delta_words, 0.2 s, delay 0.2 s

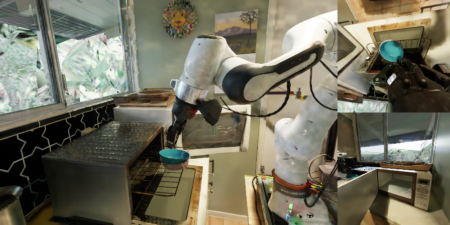R 3 233 548, -31 92 24, -38 11 -92, 33. Camera 499, -1 23 97, 100 4 0

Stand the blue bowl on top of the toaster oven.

R left 3 down 1 near 1 tipnear 1 ccw 1 close 1
